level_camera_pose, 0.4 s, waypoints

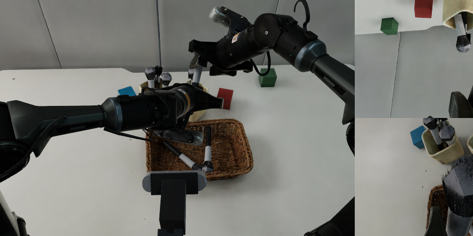R 64 506 609, -51 74 43, 85 50 15, 50. L 39 549 560, 30 57 76, -95 9 31, 17. Camera 834, 0 75 66, 100 0 0
R516626402449574543585550515050 L510637390530557576405509531017

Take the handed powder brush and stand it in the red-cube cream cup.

R514628403448574544585551515050 L510637390530557577405509531000
